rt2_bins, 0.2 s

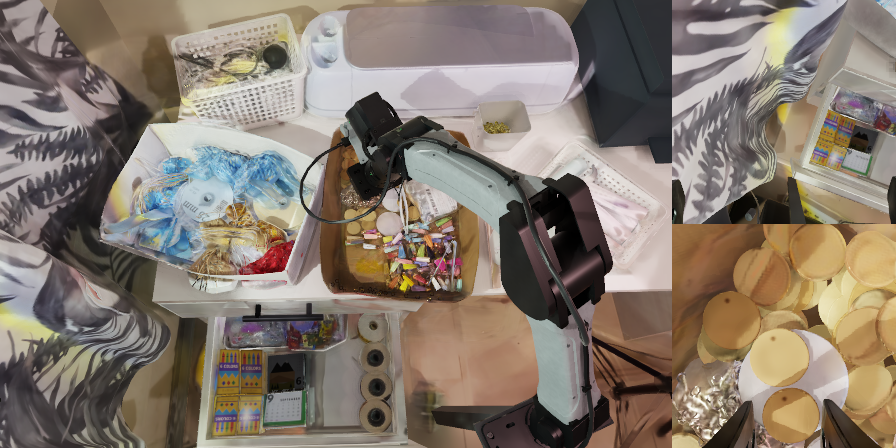R 494 -215 35, 30 3 -95, 14 -99 1, 33. L 275 361 316, 48 1 -88, 3 -100 0, 98. Camera 147 -10 776, 36 -14 -92, -36 -93 0

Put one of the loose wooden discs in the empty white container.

0 127 128 126 128 130 128 181 128 128 128 128 128 128 0
